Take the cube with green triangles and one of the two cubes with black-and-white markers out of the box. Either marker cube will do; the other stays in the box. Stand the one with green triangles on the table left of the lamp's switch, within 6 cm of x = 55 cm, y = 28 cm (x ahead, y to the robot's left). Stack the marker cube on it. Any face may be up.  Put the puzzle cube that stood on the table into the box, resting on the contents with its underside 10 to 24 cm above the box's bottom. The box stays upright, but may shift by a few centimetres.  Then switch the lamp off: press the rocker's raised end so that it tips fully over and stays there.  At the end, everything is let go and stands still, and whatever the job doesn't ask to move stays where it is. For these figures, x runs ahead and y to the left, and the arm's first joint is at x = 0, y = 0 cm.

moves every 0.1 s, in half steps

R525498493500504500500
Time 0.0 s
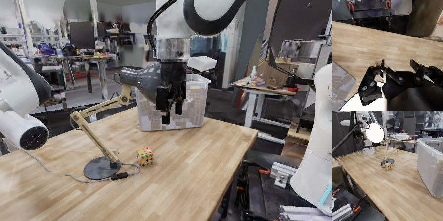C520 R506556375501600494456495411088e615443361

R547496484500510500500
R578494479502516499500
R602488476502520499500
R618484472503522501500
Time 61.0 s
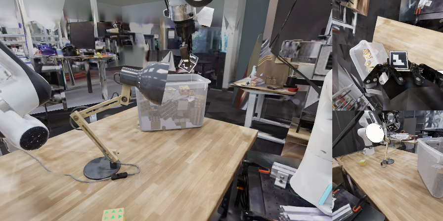C520 R526522446520592535478539410057e616443364

R513484411515466490490
R515486411515466488490
R515488411512466487490
R514490413512468487490
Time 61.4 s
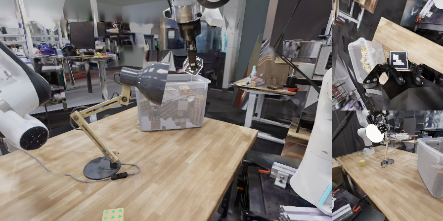C520 R529523432521589541496542409057e624443358

R512492414508468488490
R510496413506468489490
R507498412503466490490
R502494433502474495490
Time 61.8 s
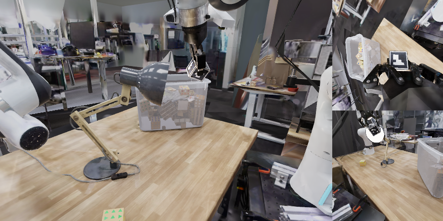C520 R531525419521587544513542410057e629444354

R499498430500474496490
R496502422498474494490
R496508410497470493490
R493502426499476496490
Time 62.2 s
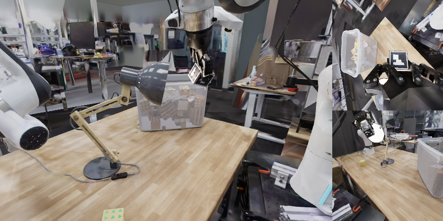C520 R532528408521587545527539412057e633445353

R492506424499476496490
R492510422496474495490
R490516412495470493490
R490510429497476497490
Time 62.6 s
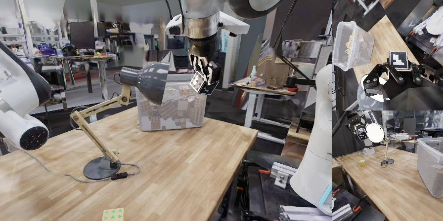C520 R533533398520587545540535415057e635445353

R486514428497476497490
R482518425497474497490
R479524416494470496490
R477518429496476500490
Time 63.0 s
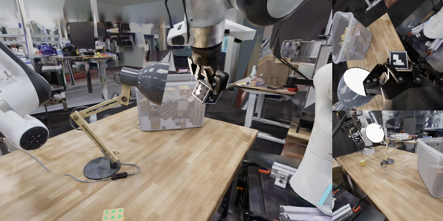C520 R534537389520587546550531419057e635445353

R467524429496474500490
R457532426494472500490
R450542419493468498490
R452536430494474500490
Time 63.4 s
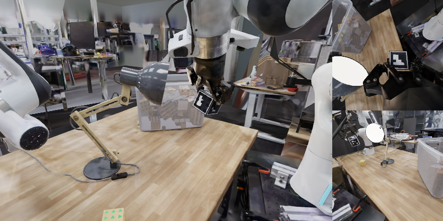C520 R532543379518587547562527426057e633445353

R448540430494474500490
R441544428491472499490
R436550422491470499490
R442540432492476501490
